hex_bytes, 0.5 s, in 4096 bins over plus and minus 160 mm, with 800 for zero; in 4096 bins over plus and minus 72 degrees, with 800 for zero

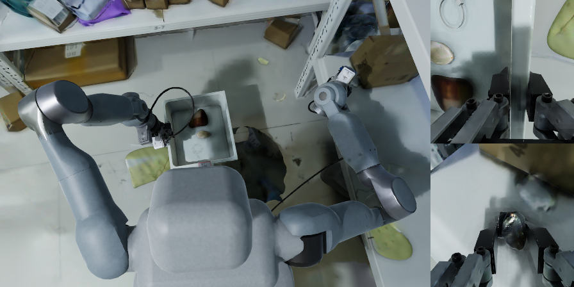R 479 1196 647, 43 72 54, 78 0 -63, 29. L -183 1301 468, 32 95 5, -93 33 -15, 12. Camera 1554, -1 95 32, 100 1 0

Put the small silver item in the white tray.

8096C56F0838833775FFF800800800800800800FFF
